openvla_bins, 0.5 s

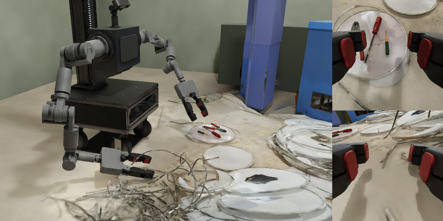R -95 328 1744, 93 20 30, 16 50 -85, 106. L 249 45 2227, 42 90 -16, -76 25 -60, 106. Camera 952, 0 -94 -34

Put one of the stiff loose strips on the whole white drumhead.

132 130 127 130 128 127 254 128 128 128 128 128 128 255
